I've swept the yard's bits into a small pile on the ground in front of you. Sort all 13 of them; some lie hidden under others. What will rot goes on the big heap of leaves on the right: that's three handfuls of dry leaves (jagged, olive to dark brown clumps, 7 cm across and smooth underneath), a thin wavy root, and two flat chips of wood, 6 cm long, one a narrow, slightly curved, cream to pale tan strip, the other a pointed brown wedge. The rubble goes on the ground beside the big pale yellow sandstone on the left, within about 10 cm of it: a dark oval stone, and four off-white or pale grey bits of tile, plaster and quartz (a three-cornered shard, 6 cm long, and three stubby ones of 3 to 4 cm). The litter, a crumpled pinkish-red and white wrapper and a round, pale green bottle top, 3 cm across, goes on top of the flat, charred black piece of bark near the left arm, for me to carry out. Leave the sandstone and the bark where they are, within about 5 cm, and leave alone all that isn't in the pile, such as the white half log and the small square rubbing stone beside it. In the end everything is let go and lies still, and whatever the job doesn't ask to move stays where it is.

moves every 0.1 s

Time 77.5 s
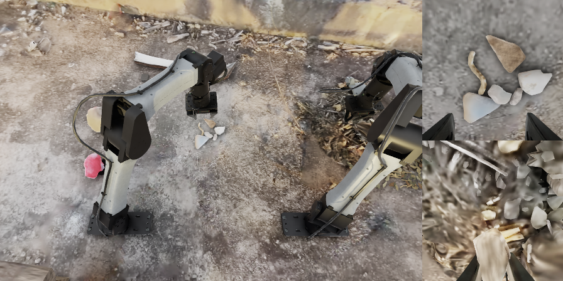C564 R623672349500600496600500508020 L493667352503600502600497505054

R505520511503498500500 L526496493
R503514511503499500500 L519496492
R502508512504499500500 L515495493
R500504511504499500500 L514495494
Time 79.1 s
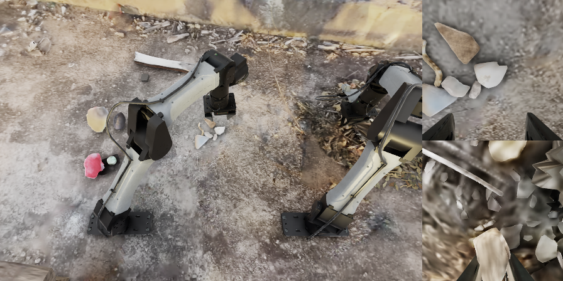C564 R625681350500600497600500508020 L506667349503600501600497507054

R498498508 L500498497
R499496507
R499495506 L499499501
R499497504 L499499502
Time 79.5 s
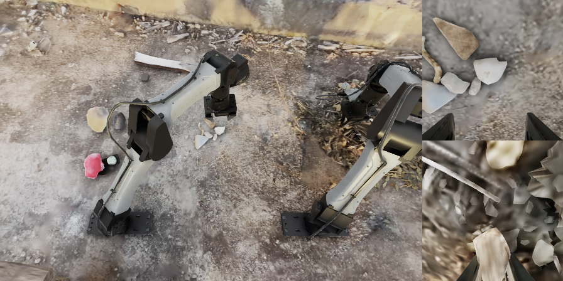C564 R625681351500600498600500508020 L506666348503600501600497507054

R498498502 L499499502
R498498501 L499499502
R499499501 L499500502
R499498501
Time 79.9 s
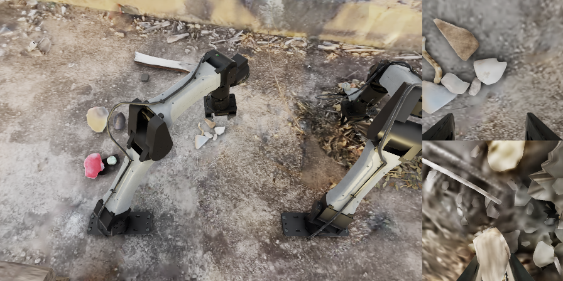C564 R625681352500600498600500508020 L506666349503600501600497507054

hold
hold
hold
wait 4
R500499500500500500516 L500510502500498500500
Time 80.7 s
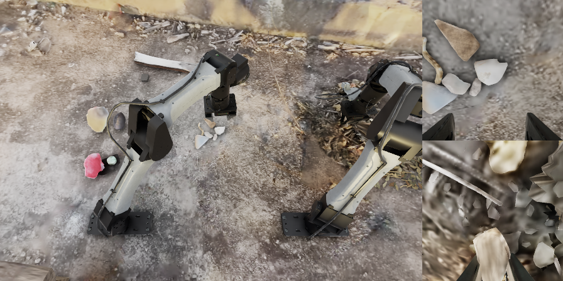C564 R625680352500600499600500509022 L506666349502600501600498507054

R500499500500500500516 L500521504500497501500
R500496499500500500510 L500535504499495502500
R500494499 L501542505499495502500
R500492499 L502542506499495501500
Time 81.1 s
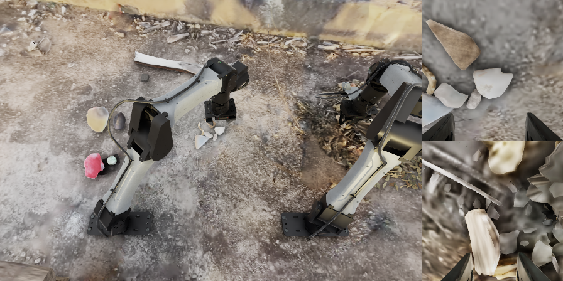C564 R625680352500600499600500509035 L506675349500600500599500510054

R500478499 L503540505500497500500
R499468498 L502533504
R499463497 L502526503
R498473494 L502517504
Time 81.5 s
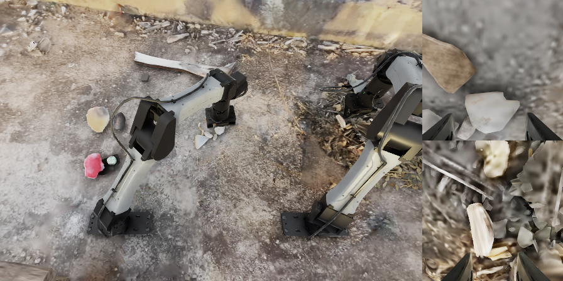C564 R626672354501600500600499509035 L506684349500600500599500512054

R496476492 L502511503
R496478491 L500509502
R497475494 L498509500
R498477495 L497509498
